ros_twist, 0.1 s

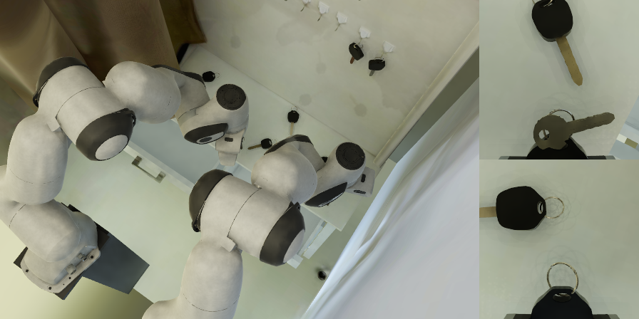R 516 -275 199, 0 0 -100, 34 -94 0, 32. L 479 32 198, 0 -1 -100, -88 -47 1, 33. Camera 45 -295 1781, 24 16 -96, 57 -82 0

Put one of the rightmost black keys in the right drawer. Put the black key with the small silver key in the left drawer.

right_twist: {linear: {x: -0.135, y: 0.090, z: 0.042}, angular: {x: 0.01, y: -0.05, z: -0.33}}
right_gripper: {position: 0.005}
left_twist: {linear: {x: -0.054, y: 0.075, z: 0.016}, angular: {x: -0.01, y: -0.01, z: 0.83}}
left_gripper: {position: 0.005}
